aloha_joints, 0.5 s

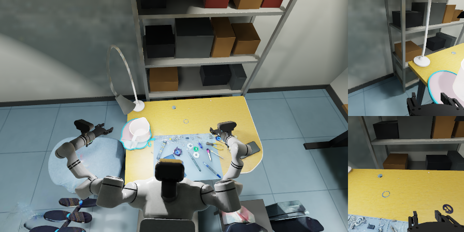R joints 20 115 -53 -115 -143 -96 161, 444 -282 112, 71 21 -67, 25 -97 -3, 45. L joints -11 -95 38 82 113 91 -127, 424 410 117, 74 -33 -58, -39 -92 2, 62. Camera -152 -3 1195, 53 -1 -85, 3 -100 3
[-0.196, -1.666, 0.656, 1.433, 1.974, 1.583, -2.219, 1.00, 0.351, 2.003, -0.924, -2.006, -2.488, -1.678, 2.811, 0.73]

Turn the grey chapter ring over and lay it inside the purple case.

[-0.196, -1.666, 0.656, 1.433, 1.974, 1.583, -2.219, 1.00, 0.604, 1.973, -1.093, -1.871, -2.686, -1.758, 3.027, 0.72]
